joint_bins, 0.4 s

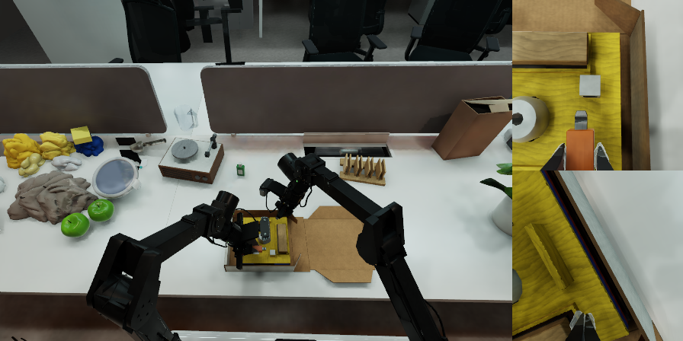R joints 32 145 134 -74 -18 -26, 400 21 62, -9 33 -94, 85 -46 -25, 0. L joints -21 94 56 -34 30 63, 282 99 67, 3 -57 -82, -100 -3 -1, 17. Camera -66 76 819, 66 3 -75, 2 -100 -2

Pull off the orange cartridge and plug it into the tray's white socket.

128 128 128 128 128 128 0 127 131 122 138 128 127 0
